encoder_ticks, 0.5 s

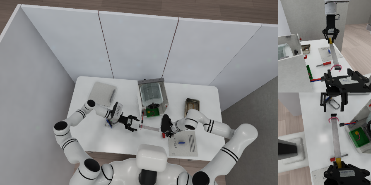R joints 65 60 -143 -112 92 65 -10, 266 -134 195, 2 18 -98, 99 -13 0, 16. L joints -42 -76 -37 -62 32 -66 110, 293 65 185, -11 -84 -53, -99 13 0, 57. Camera 34 44 1269, 41 2 -91, 9 -100 2
2792,2729,417,772,3093,2784,1929,16,1565,1183,1622,1344,2415,1301,3301,57

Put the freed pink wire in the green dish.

2793,2729,417,772,3093,2784,1930,0,1550,1120,1644,1340,2435,1368,3288,17
